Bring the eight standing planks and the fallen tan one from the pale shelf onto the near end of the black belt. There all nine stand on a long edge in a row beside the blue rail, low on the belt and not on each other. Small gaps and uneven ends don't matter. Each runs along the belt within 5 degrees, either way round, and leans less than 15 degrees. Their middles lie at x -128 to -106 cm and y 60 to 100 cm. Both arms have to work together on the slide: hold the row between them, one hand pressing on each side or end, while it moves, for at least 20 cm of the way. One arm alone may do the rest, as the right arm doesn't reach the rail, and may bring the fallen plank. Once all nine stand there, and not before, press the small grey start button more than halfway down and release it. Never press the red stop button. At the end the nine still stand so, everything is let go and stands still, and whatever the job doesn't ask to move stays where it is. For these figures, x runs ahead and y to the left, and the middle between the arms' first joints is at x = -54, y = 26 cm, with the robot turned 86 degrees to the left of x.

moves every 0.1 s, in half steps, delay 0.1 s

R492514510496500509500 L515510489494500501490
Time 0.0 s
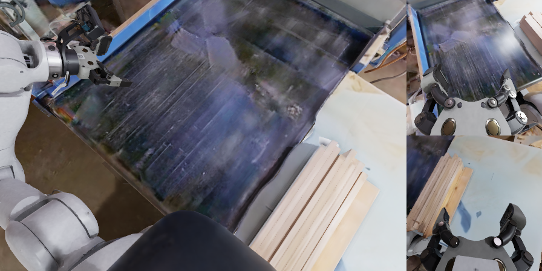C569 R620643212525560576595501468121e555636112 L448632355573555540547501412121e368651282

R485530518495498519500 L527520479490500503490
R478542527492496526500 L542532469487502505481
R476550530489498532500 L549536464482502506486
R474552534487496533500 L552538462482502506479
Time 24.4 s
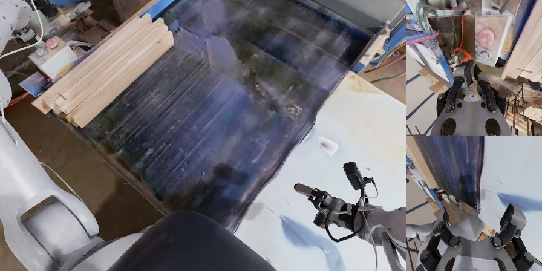C569 R564673274451579538561562450122e592615172 L354662399462587532567550445000e398587305

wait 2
L501516502
L498534501
L498546497
L500550496
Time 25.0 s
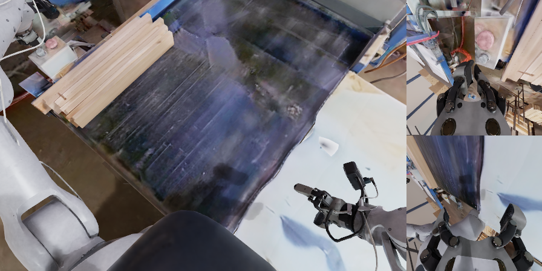C569 R564673274451579538561562450122e592615172 L354666400462587532567550445000e397589306

L502540499
L501532497
L502522499
L502518499
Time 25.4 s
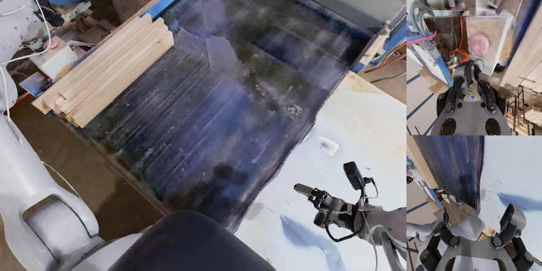C569 R564673274451579538561562450122e592615172 L354673400462587532567550445000e397591307

L502514499
L501510497
L501508497
L501508495
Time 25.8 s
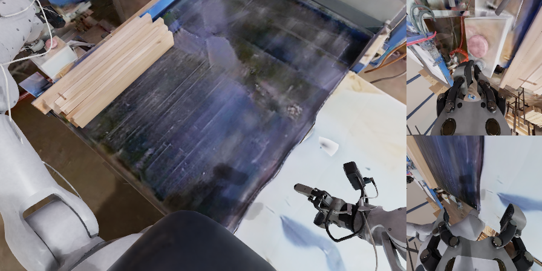C569 R564673274451579538561562450122e592615172 L354674400461586532566550445000e397591308

L501496495
L501484495
L506452494500502500524
L509424495501502502524
L516404491501500502540
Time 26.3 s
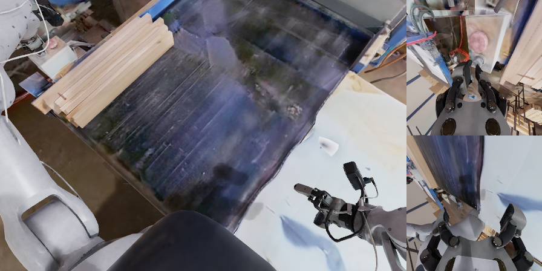C569 R564673274451579538561562450122e592615172 L355666399462587532566550443020e397588305

L521402485502500499540e498456464
L523416484502500499540e495460464
L525430483502500499540
L517462490502500499540
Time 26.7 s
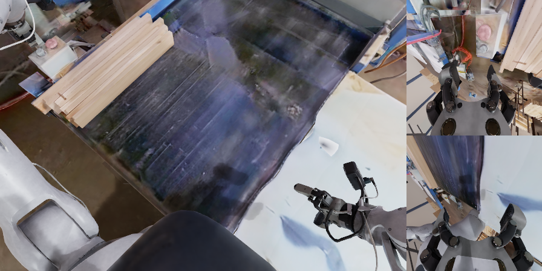C569 R564673274451579538561562450122e592615172 L358651396462587531566550444070e397581300

L503484498503500501540
L499500498500500500527
L500496500500500500513
L500496500
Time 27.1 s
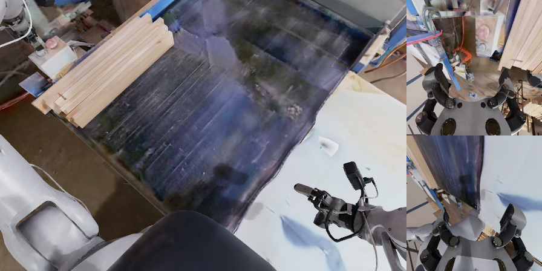C569 R564673274451579538561562450122e592615172 L360649395462587532566550444117e398579298

L498496501
hold
hold
hold
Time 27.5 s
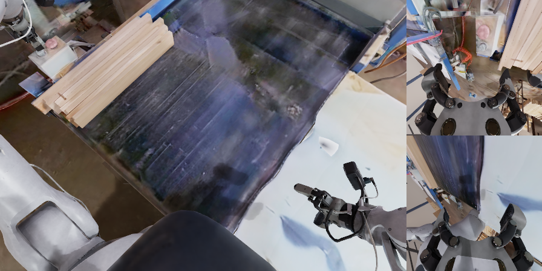C569 R564673274451579538561562450122e592615172 L360648395462587532566550444119e398579298

hold
hold
hold
hold
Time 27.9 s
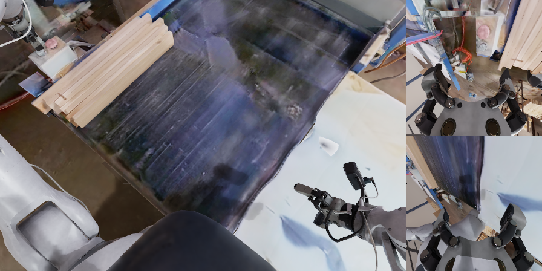C569 R564673274451579538561562450122e592615172 L360648395462587532566550444119e398579298

hold
hold
hold
hold
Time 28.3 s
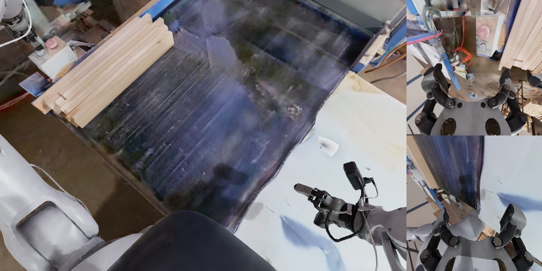C569 R564673274451579538561562450122e592615172 L360648395462587532566550444119e398579298

done
